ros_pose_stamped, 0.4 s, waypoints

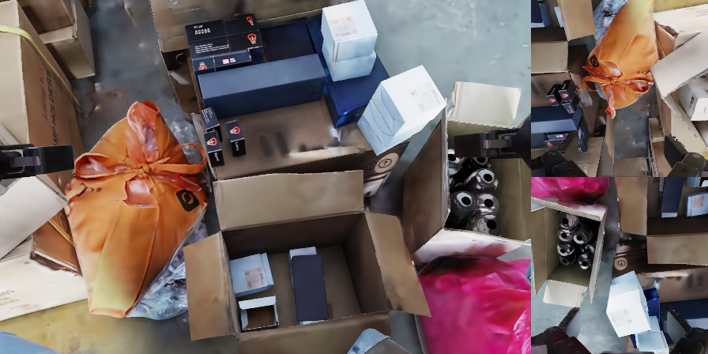R 371 -297 685, 44 -2 -90, 2 100 -2, 88. L 376 300 729, 49 -1 -87, 1 100 -1, 88. Camera 119 32 1200, 41 -3 -91, -8 -100 0
right_pose: {position: {x: 0.3711, y: -0.2971, z: 0.6852}, orientation: {x: 0.009, y: 0.974, z: -0.011, w: 0.228}}
right_gripper: {position: 0.0876}
left_pose: {position: {x: 0.3757, y: 0.3003, z: 0.7294}, orientation: {x: 0.005, y: 0.967, z: -0.006, w: 0.254}}
left_gripper: {position: 0.0876}

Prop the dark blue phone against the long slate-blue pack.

right_pose: {position: {x: 0.3598, y: -0.2331, z: 0.5501}, orientation: {x: 0.012, y: 0.987, z: -0.017, w: 0.159}}
